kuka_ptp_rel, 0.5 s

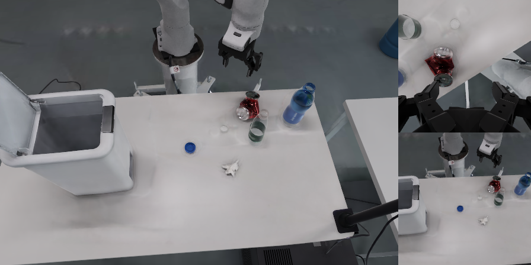R joints 14 -21 3 -157 0 137 22, 368 110 201, 2 -1 -100, -77 -64 -1, 80. Camera 898 -223 881, -44 16 -88, 33 94 1

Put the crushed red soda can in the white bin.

PTP_REL {A1 2.40, A2 14.73, A3 3.23, A4 5.95, A5 -1.50, A6 8.77, A7 0.07}
